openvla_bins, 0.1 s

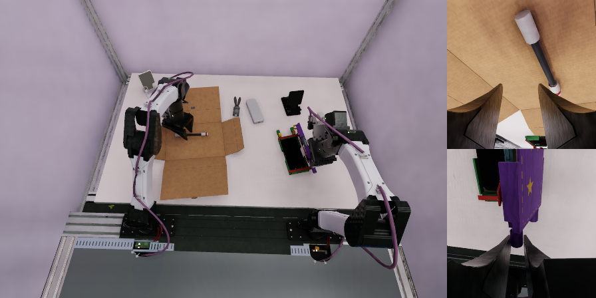R 342 54 908, -7 19 98, 99 -13 9, 14. L -160 -66 1042, -5 58 81, 39 -74 55, 43. Camera 930, 0 -49 -87

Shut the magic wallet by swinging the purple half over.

120 133 134 127 129 128 0 127 129 126 127 140 136 145
